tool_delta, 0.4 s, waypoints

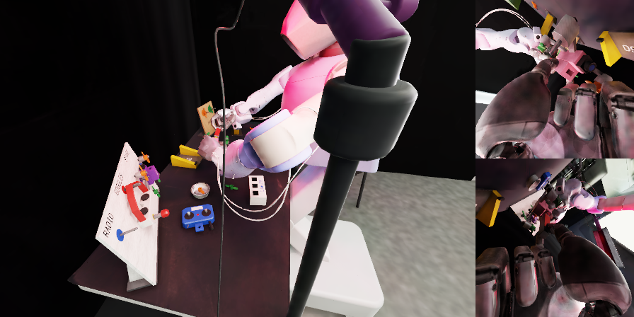R -91 439 921, -18 38 -91, 98 14 -13, 17, tips -48 -76 197, -46 -102 197, -28 -75 101, -8 -76 93, 11 -84 84. L -105 461 821, 5 45 89, -98 -14 12, 28, tips -48 77 195, -47 114 194, -28 79 96, -7 80 91, 13 87 82. Camera 597, 0 55 83, 100 0 0

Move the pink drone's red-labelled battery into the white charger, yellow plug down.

R501500497500500500493t500500500 L500500500500500500491t500500500i500500500
